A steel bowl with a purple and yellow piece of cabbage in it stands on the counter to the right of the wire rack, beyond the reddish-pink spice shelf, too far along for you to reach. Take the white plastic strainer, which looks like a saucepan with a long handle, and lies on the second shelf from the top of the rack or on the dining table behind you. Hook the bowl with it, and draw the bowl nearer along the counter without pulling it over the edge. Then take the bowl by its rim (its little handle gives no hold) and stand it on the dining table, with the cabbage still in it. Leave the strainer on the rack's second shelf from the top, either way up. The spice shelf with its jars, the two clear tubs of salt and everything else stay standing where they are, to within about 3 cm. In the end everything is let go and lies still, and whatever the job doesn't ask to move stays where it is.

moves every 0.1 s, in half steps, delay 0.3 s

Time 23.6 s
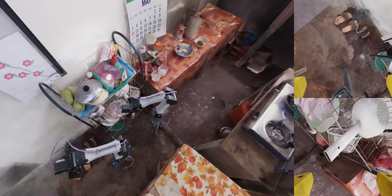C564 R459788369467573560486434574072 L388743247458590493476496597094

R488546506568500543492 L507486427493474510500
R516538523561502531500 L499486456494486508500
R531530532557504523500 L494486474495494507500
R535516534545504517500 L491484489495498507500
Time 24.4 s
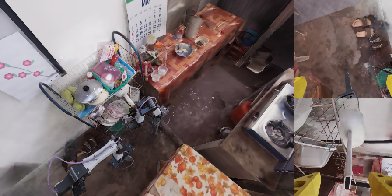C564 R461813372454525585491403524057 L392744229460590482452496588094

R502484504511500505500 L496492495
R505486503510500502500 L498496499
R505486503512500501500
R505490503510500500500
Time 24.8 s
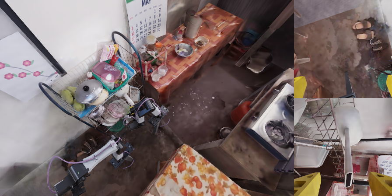C564 R461813372454521586494402521057 L391743228458588480452497587094

R505494503506500499500
R505498503
hold
hold
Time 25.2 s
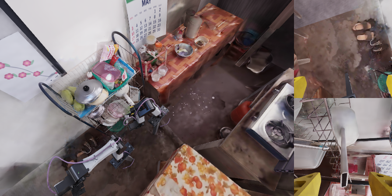C564 R461811372453517587495402517057 L391742228458588480452497587094

hold
hold
R497504508500504500500
R494508515500506500500
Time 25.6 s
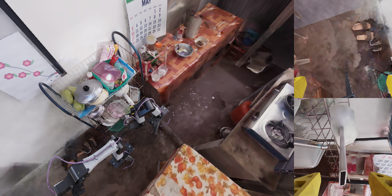C564 R462811373453517587495402516057 L391742228457588480452497588094

R492514526498512499500
R488516535497514500500
R485516539497516500500
R482514539496514502500
R482512539495512504500
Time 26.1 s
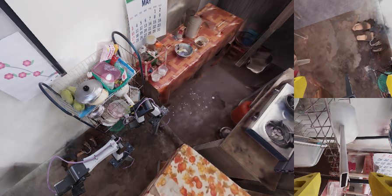C564 R462812376458517589493401515057 L391742228457588480452497588094

R482510536495510504500
R482508526495508504500
R479508520494504505500
R481508516494502505500
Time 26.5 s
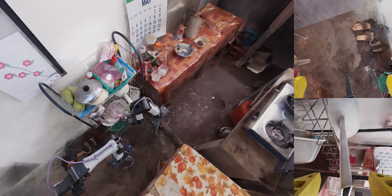C564 R462814383467516593494401515057 L391742228457588480452497588094

R484508516494502505500
R487508515492502504500
R487506515492502504500
R489508516492502504500
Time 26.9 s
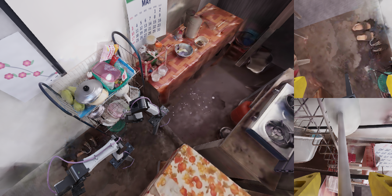C564 R461814387471515595495401514057 L391742228457588480452497588094

R488508511494500505500
R489510505492498504460
R488508499492496504460
R490508500492496504462
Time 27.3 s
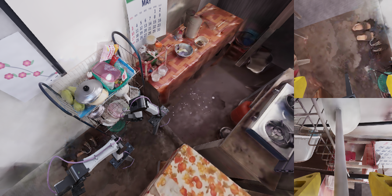C564 R461814389474515595496401514057 L391742228457588480452497588094

R490506500492496504482
R492506501494498505489
R492502501497500505489
R493500500498500506489
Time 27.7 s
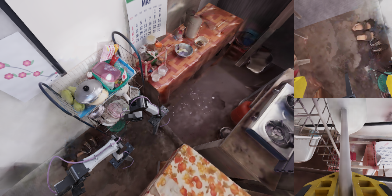C564 R460814389473516595495401515012 L391742228457588480452497588094

R496500499
R496498499
hold
R498484499
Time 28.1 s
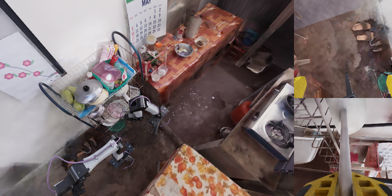C564 R459815389472518594496402517012 L391742228457588480452497588094

R500468497
R499448494
R499432492
R503432492
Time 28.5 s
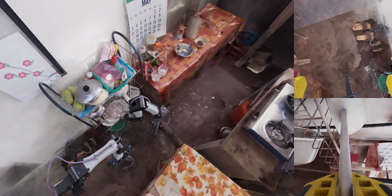C564 R460814389472518594495402517012 L391742228457588480452497588094

R506436492
R509460494503500492490
R508478496503500492490
R510490497505502493490
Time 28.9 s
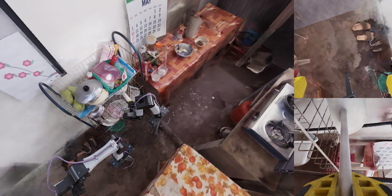C564 R458804389472518594500402519012 L391742228457588480452497588094

R505490496
R501488496
R498486496
R500486497
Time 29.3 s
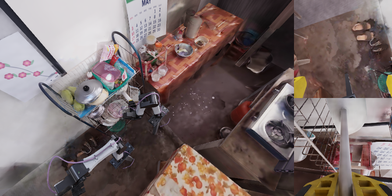C564 R460803389473519594496402518012 L391742228457588480452497588094

R500486500
R502488501
R502492501
hold
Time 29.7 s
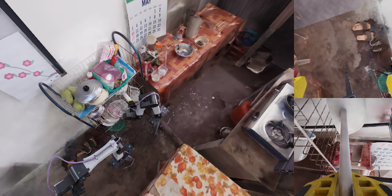C564 R459802388472518594496402518012 L391742228457588480452497588094

hold
hold
hold
hold
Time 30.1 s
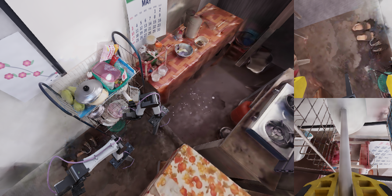C564 R460801388473517595497401517012 L391742228457588480452497588094

R497490483497492505490
R496478468495486511490
R497462442490474518490
R504458427486468520490
R518458412482458515490
R527462406480452508490
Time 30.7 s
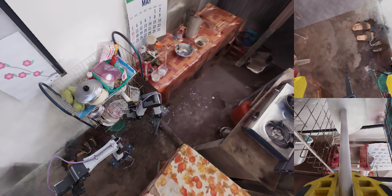C564 R457796383465516592504402519012 L391742228457588480452497588094

R538472404483442496490
R545484404487438484490
R549494410497432469490
R549494412505430462490
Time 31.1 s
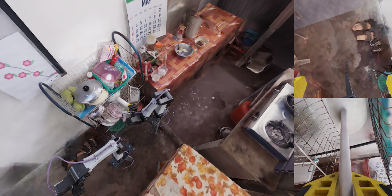C564 R458784366439517577513406531012 L391742228457588480452497588094

R549486420503428461490
R545480422501426460490
R540472428492432465490
R534472431485436470490
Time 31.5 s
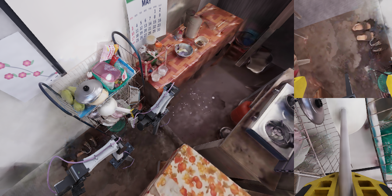C564 R465778350416524548494407536012 L391742228457588480452497588094

R522490452491456474490
R513508468499472480490
R506522477507482483490
R504520481505486486490
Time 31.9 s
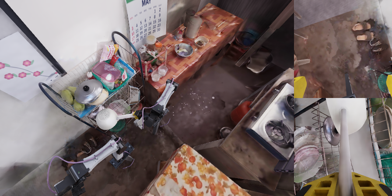C564 R470769341408534518476413542012 L391742228457588480452497588094

R501514481502488490490
R500512483501490491490
R500510486500492493490
R500506490499496494490
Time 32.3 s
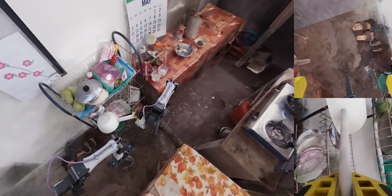C564 R471770340408538514470413539012 L391742228457588480452497588094

R499502494
hold
R498494499
R498494499
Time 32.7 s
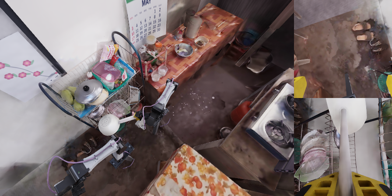C564 R471772338410541511465414536012 L391742228457588480452497588094

R499494502
hold
R500472476478488504490
R501446450458474505490
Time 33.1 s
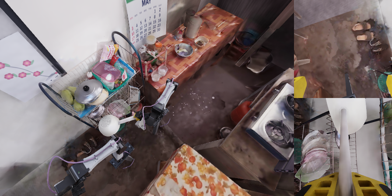C564 R471772338410541511465414537012 L391742228457588480452497588094

R493386437432466521490
R485338434414464535490
R475300456418470555490
R472276473426474570490
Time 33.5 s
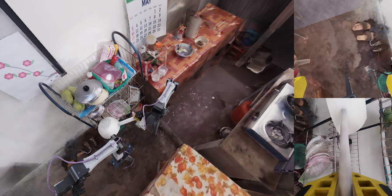C564 R471766334409540498463419546012 L391742228457588480452497588094

R474276509455488581490
R482270539475500592490
R489286582500524588490
R496304614516544582490
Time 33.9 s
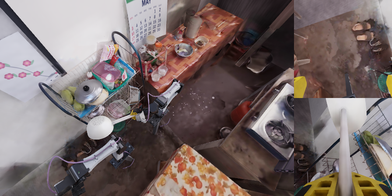C564 R466738333402510483481433572012 L391742228457588480452497588094

R510336636530564565490
R518366645539574549490
R539392647541582531490
R555406651538586522490
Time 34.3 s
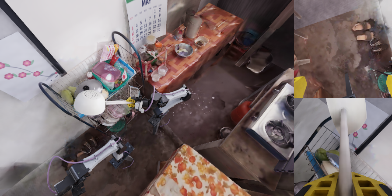C564 R462711354404474512527432568012 L391742228457588480452497588094

R580418644535588512490
R595428640531590507490
R612440630527590500490
R619448623521590495490
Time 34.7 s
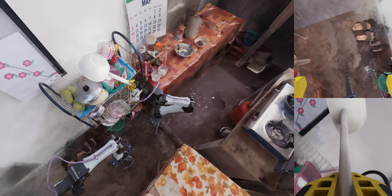C564 R470698382425460553561427530012 L391742228457588480452497588094

R628464617514590490490
R631474613506588487490
R631498616499582484490
R629514619490576483490
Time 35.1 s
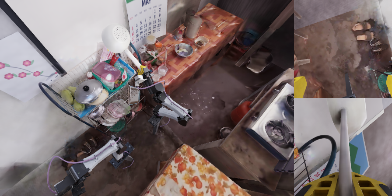C564 R492691407465455582564424486012 L391742228457588480452497588094

R623536620484564484490
R618546621480554486490
R613556618478542490490
R611556614480532491490
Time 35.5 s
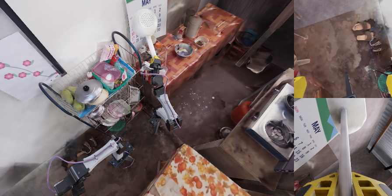C564 R518694428508464593543417464012 L391742228457588480452497588094

R605566612480524493490
R604562607486518495490
R596566606489510495490
R594570607489506495490
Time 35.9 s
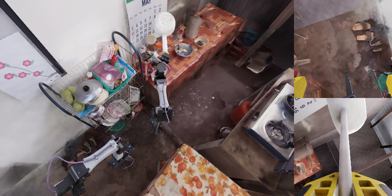C564 R540711450533484593529408474012 L391742228457588480452497588094

R589580604491502496490
R586582604493498495490
R582592599496494495490
R580598595496490495490
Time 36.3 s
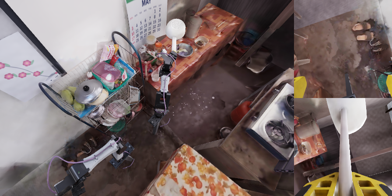C564 R560731468544500590527405487012 L391742228457588480452497588094

R572608589496484492490
R562612585496480492490
R548622578495474489490
R536632571494470488490
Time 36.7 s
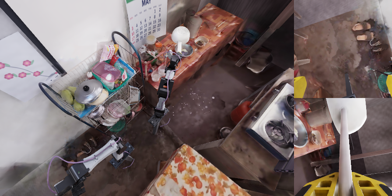C564 R576755483545512588528404499012 L391742228457588480452497588094

R519624557495468489490
R507612546497468490490
R498580535500472493490
R495554528505476493490
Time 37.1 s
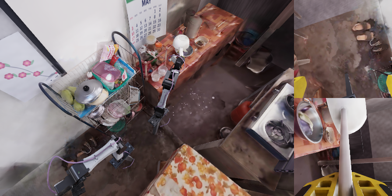C564 R587783493538522590527405512012 L391742228457588480452497588094

R492518519507482493490
R491494513509486494490
R490482510511490495490
R490482510511490495490
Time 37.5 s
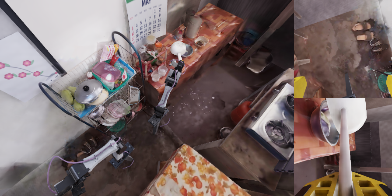C564 R588798496530527591526405519012 L391742228457588480452497588094

R493486507510492497490
R491490506507492497490
R492496504506494499490
R496500502
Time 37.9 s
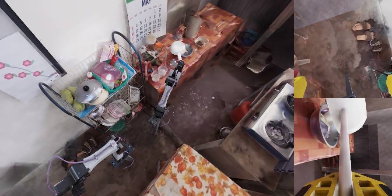C564 R588797497529524593524405518012 L391742228457588480452497588094

R497504500
R500506500
R501504498
hold
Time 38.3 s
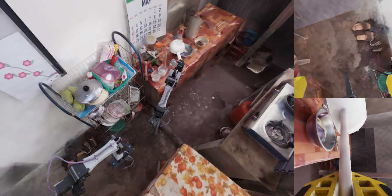C564 R587795498526521594523404516012 L391742228457588480452497588094

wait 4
R520518507494522501490
R540534513489542502490
R548546522486554502490
R542554524485558504490
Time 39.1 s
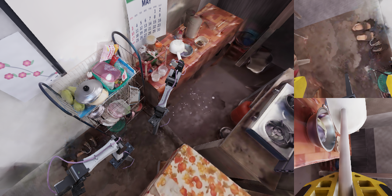C564 R587796498527521594523404515012 L391742228457588480452497588094

R524552532487544505490
R514550536489532505490
R511548537489522505490
R511548537489518505490
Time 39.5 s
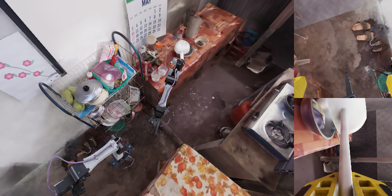C564 R593802504548525584525404514012 L391742228457588480452497588094

R506548536489514505490
R501548540489512505490
R501550540490508503490
R505548542490506503490
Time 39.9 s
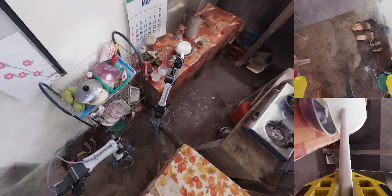C564 R595808511554528580527405515012 L391742228457588480452497588094

R506534543500506500490
R511518544508506499490
R504530525511504498490
R497544508511504498490
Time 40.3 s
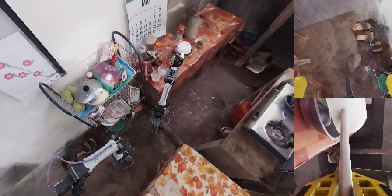C564 R597814519555529579528405515012 L391742228457588480452497588094

R490558493511504498490
R490560490511504498490
R490552490510504497490
R490544490508502499490
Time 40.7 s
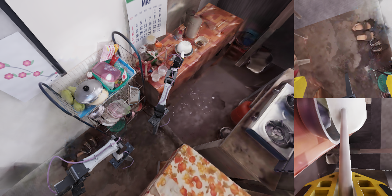C564 R598820521556524579526404511012 L391742228457588480452497588094

R488526486506502499490
R487516481
R480514466
R475512456
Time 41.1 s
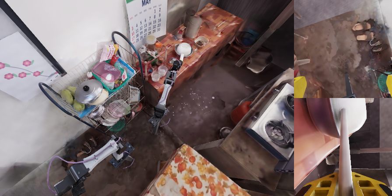C564 R598827520556520580525403507012 L391742228457588480452497588094

R469504444493502503490
R465492439494502501490
R461492434493500503490
R458492431
